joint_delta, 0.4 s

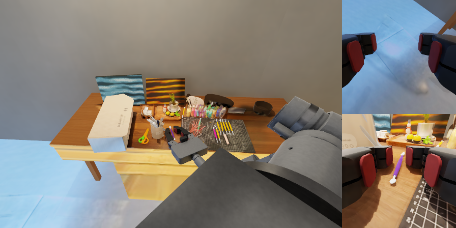R joints 101 -61 24 56 -74 -60 -38, 682 -569 22, 93 -30 -21, -31 -95 -1, 35. L joints -82 -92 107 -96 21 45 -28, 702 411 -63, 73 0 -68, 2 -100 2, 106. Torso joints 569. Base. Head -43 39. Camera 116 -39 789, 57 -53 -63, -68 -73 0

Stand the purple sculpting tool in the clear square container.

R492501501512499494495500 B500500500
